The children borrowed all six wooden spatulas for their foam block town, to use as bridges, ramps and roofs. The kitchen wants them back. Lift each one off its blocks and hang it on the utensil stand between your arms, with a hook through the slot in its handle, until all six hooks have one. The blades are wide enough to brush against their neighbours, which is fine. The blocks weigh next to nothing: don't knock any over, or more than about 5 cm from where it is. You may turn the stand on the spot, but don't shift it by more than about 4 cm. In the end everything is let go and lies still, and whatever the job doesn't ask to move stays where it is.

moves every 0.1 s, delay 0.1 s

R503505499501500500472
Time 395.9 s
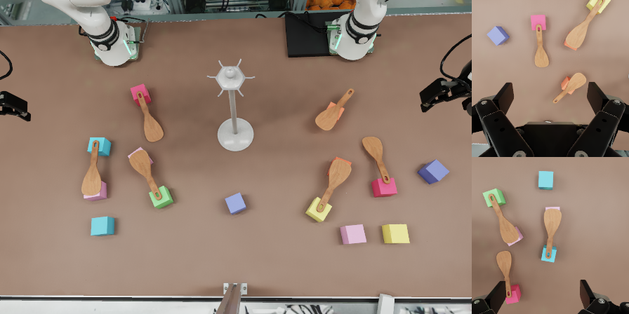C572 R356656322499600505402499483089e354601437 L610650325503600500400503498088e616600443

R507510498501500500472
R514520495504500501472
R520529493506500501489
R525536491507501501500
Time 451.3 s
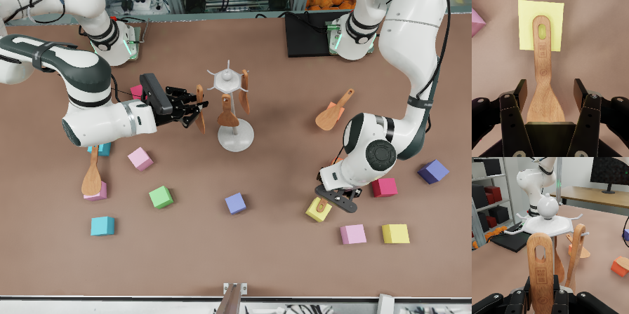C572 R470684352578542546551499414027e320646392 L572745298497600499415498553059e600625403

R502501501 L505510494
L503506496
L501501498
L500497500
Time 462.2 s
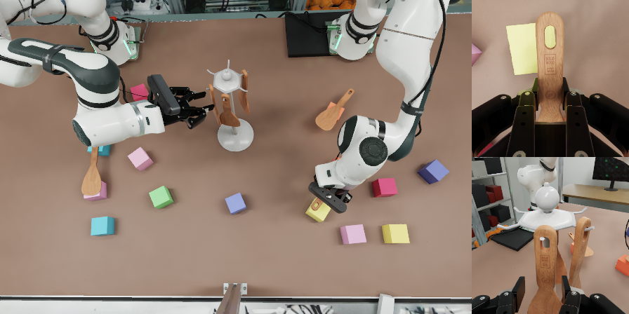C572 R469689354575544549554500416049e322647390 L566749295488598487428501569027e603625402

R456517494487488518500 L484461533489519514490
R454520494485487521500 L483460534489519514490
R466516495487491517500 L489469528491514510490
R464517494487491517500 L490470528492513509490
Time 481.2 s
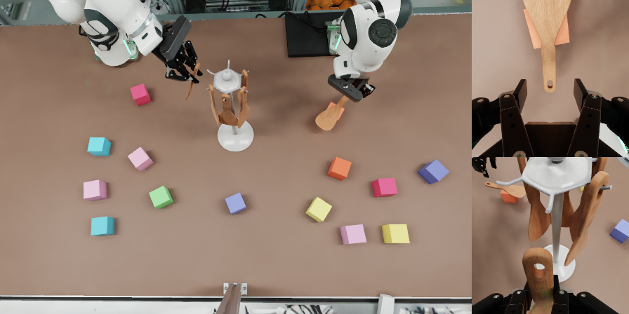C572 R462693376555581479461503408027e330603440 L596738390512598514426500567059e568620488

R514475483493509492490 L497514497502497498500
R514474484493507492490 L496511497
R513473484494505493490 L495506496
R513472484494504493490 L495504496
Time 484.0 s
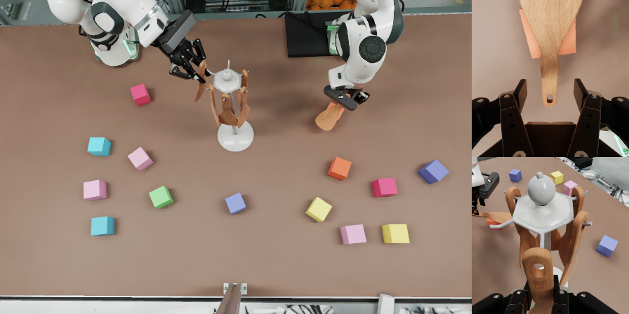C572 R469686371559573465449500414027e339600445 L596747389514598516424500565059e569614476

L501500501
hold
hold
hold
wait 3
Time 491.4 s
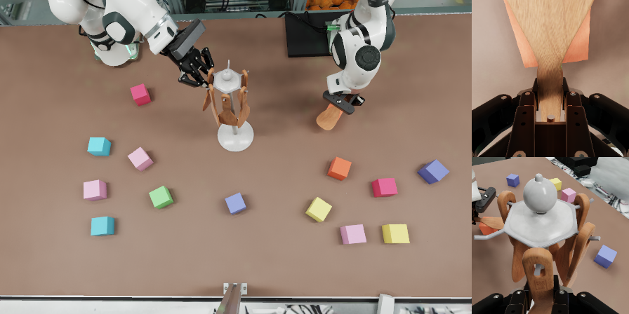C572 R476690366560570461450495414027e351599444 L598760392514598517423500564026e567615467

R498498502
R497498502
R497498502
R497498502
R498498502
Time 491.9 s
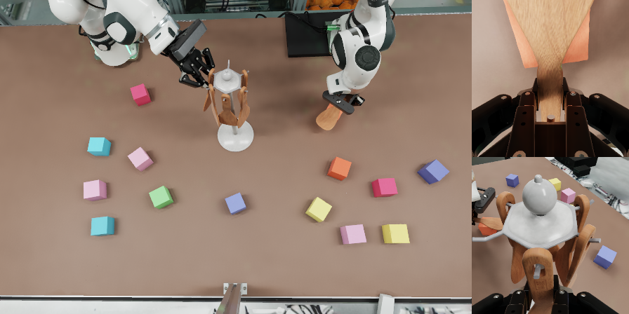C572 R476690366560570461450495414027e352599444 L598759392514598516423500564026e567615467

R498498503
R498498503
R498499503
R498500503
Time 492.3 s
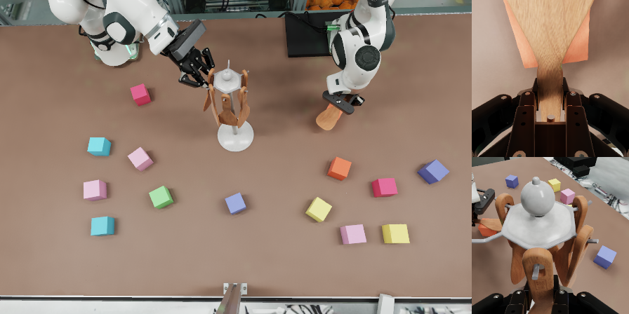C572 R476689366560569461449496414027e351599444 L598759392514598516423500564026e567615467

R498502503
R498503503
R498502503
R499501502
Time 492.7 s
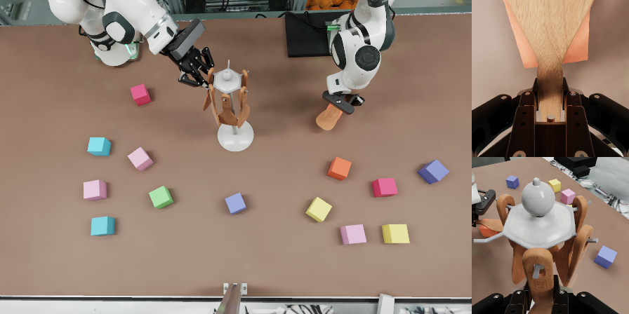C572 R475690367561570461449497414027e351599444 L598759392514598516423500564026e567615467

hold
hold
hold
hold
R500501500500500501522 L499497501501501499490
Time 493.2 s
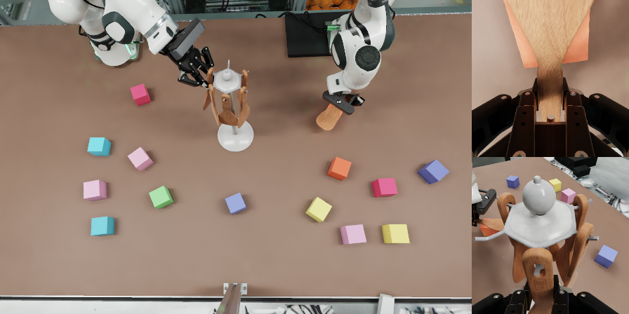C572 R475689367561570462449497414027e350599444 L598759392514598517423500564026e567615467

R500500500500500501522 L498493501501503499490
R500500500500500501522 L495489502503507497490
R500499500500500501514 L495486502504511495490
R499497500 L493483504505517492490
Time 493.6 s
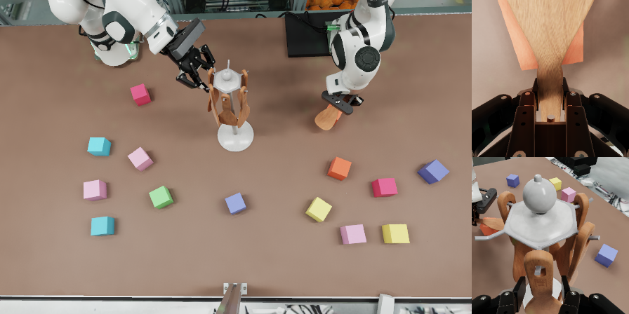C572 R475690367560570462449497414049e350599445 L596758392514597519425498566026e566615468

R497496501 L492481504506521490490
R494492502 L491479505506524488490
R490489503 L489477504506526487490
R485485504 L487475504506527486490
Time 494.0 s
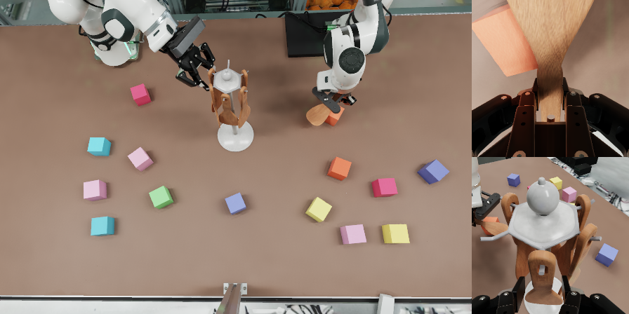C572 R475688368560571462449497414049e347599445 L591755394525594522439497579026e565618474

R480483506 L485473504505528486490
R474480505 L482471504504528485490
R469478504 L479470504503528485490
R464476500 L476467504502528485490
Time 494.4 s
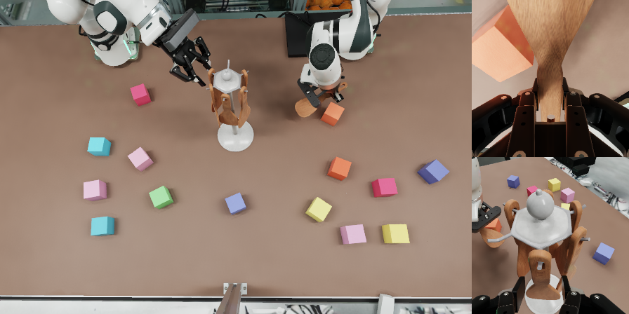C572 R470682369560571462449498414049e339600447 L583749397540589520460497592026e564620482

R460474498 L473466503502528484490
R460476494 L471464502501527484490
R460478490 L469464501500527485490
R469486491 L478471498499521488490
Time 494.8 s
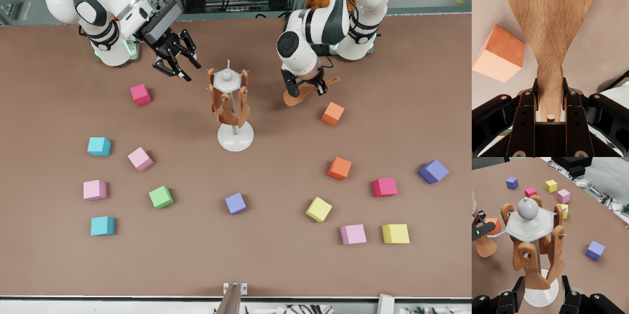C572 R460674368560571462449498414049e326603449 L573741400555583512483498598026e565623491

R473490489 L477471498498521489490
R477493488 L477469498498521488490
R481496488 L480471497498519489490
R483497487 L474469497497520489490e509502515
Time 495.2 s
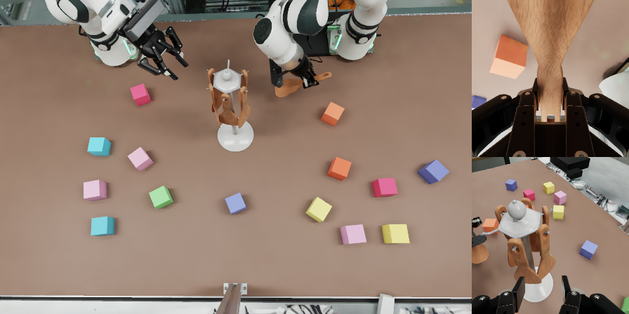C572 R453670365560571463449498414049e317606450 L564735402563577502500498600026e566626497

R484497487 L471467497497521489490e508503514
R486498488 L473469496497519490490
R488498488 L469467497496520490490
R489498488 L467465495495521489490
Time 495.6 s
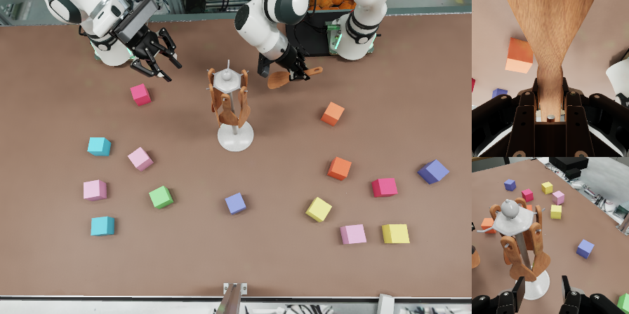C572 R450669363561571463450498414049e314608450 L555729403569572491515498599026e568627500

R491499489 L470466494495520489490
R493499490 L467464494494520489490
R495500491 L465463493494521489490
R496500492 L467465492494520490490
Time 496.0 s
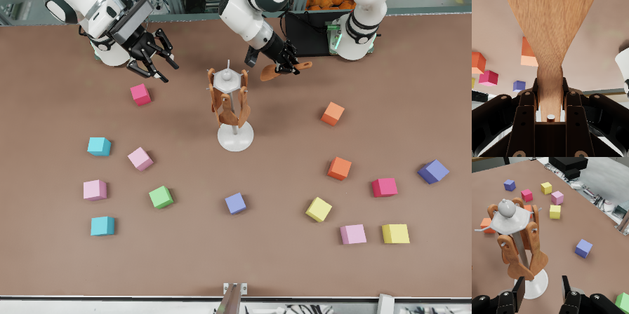C572 R448668363561570463450498414049e313609450 L545722405572565478531498595026e568629503

R497501492 L464463493493521490490
R497501492 L462461492492521490490
R497501492 L466463492492519491490e505505510
R498500494 L463461492492520491490e505505510
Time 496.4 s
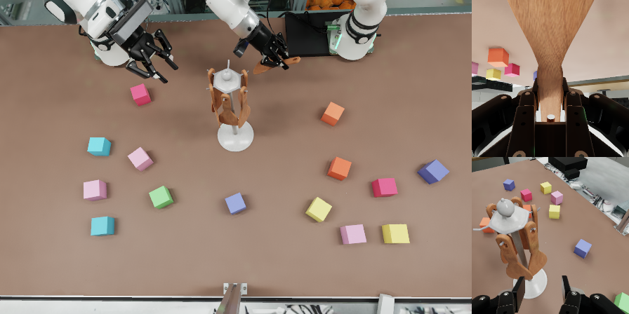C572 R448669362560570463450497414049e312609450 L535716406572558463547498588026e568631506

R500499496 L461460491491522491490
R501499498 L465463491492519492490
R502500499 L462462491491521492490
L460460490490522492490
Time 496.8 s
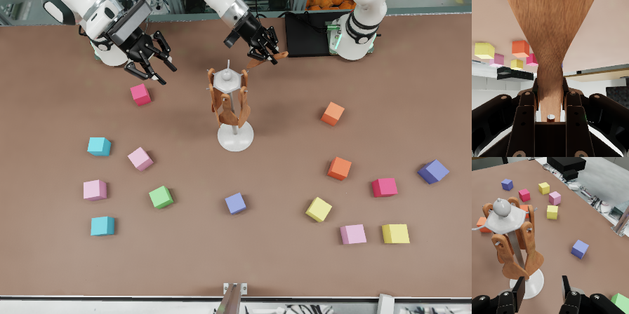C572 R447668361560570462450496414049e312609449 L526709406569551448561498579026e569633509

R502501500 L465464489491519493490
R502501500 L461463488490522493490
R502501500 L457461486489524493490
R502501500 L465467486490520495490
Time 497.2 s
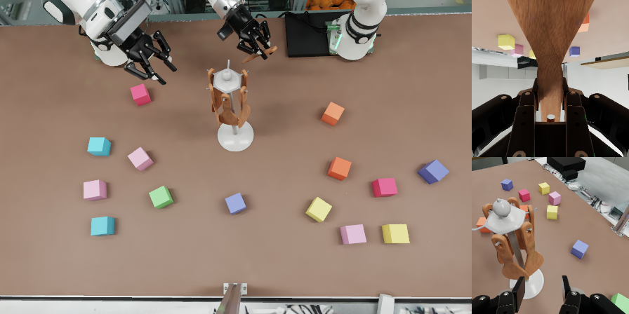C572 R447668361560570462449496414049e312609449 L517703405563542435573498568026e570636512

L463466487489522495490
L460464486488524495490
L457462483487527494490
L458461483486529494490
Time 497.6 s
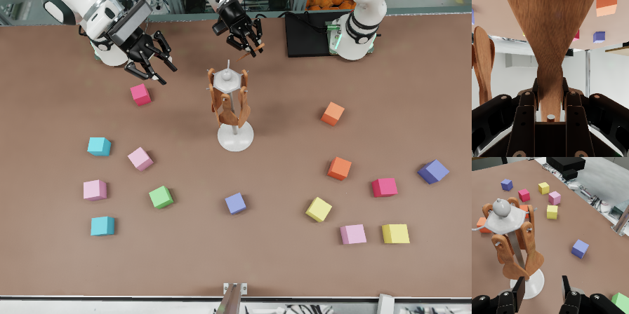C572 R447669361560570462449497414049e313609449 L507698403551533421584498554026e571638515

L463463482485529495490
L467464481485529496490
L472466481484529496490
L475468480484529497490
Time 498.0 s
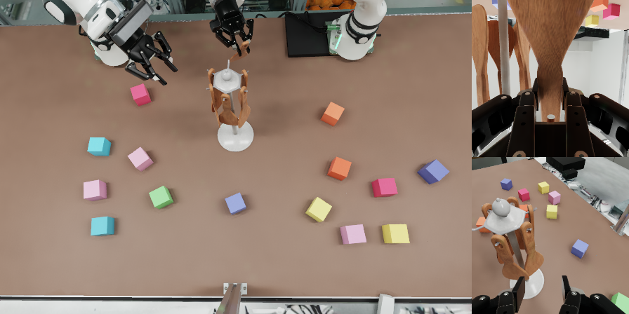C572 R448669361560571462449496414049e313609449 L496692399531521407595499531026e574641520

L477471478484529498490e520513521
L479474476484528500490e515520520
L484479475487523502490
L489484476491518502490
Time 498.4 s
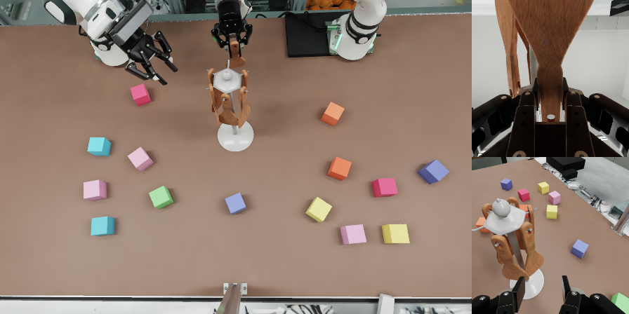C572 R448669361560571462449496414049e313609449 L490687391508507401600498508026e577645524

L491486480493514502490
L491487484495512502490
L491489487496510502490
L492491488497509502490
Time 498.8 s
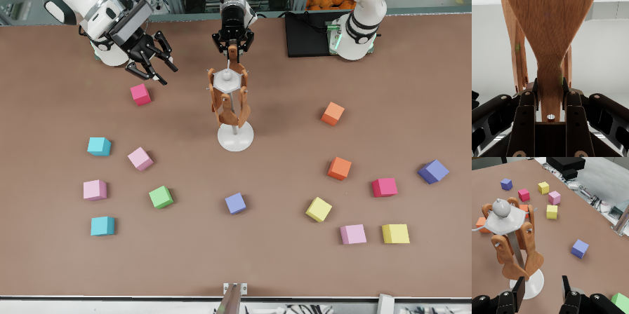C572 R448669361560571462449496414049e313609449 L489685385501501400600498501026e575650526

L493492489498507502490
L494493490499507503490
L494493490500506503490
L494493491500506503490
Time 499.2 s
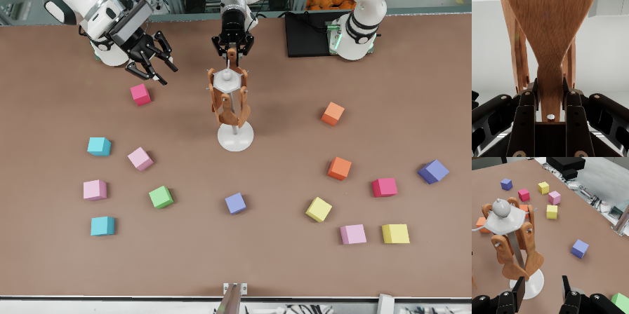C572 R448669361560571462449496414049e313609449 L489685382499500400600498499026e573653525

L494493494500506502490
L494493497500506502490
L493493499500506502490
L493493500500506502490
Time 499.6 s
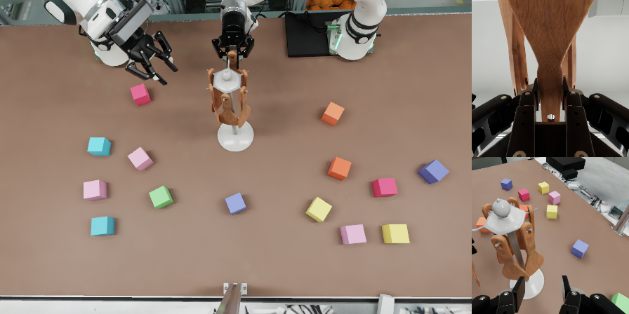C572 R448669361560571462449496414049e313609449 L489685381500500400600498500026e572653525

L493493500500506502490
L493493500500506502490
L495495500500505502490
L498498500501504501490
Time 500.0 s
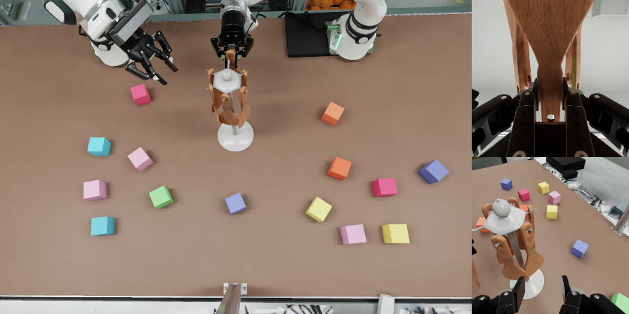C572 R448669361560571462449496414049e313609449 L487683380496499400600499496026e572652525

hold
L501501502
L501501503
L501500504
